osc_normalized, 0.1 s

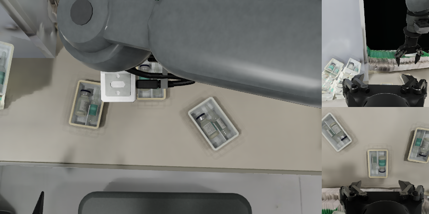R 527 36 108, 26 -7 -96, 0 100 -7, 89. L 289 208 222, 94 -16 -30, -16 -99 0, 89. Camera 288 -3 714, 23 1 -97, 1 -100 -1

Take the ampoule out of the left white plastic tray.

[0.008, -0.006, -0.027, -0.014, -0.001, 0.010, -0.12, 0.000, 0.000, 0.000, 0.000, 0.000, 0.000, -1.00]
